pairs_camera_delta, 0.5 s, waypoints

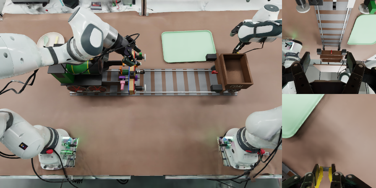R 648 -288 1140, 2 39 92, 72 -64 26, 26. L -9 -183 839, 66 30 69, 1 -92 38, 72. Camera 1039, -1 -35 -94

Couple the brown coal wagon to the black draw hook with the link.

R: position x=-113 y=-68 z=-137 rotation rx=-2.8 ry=-5.5 rz=+25.8 grip=-26 | L: position x=+0 y=+0 z=+0 grip=-1
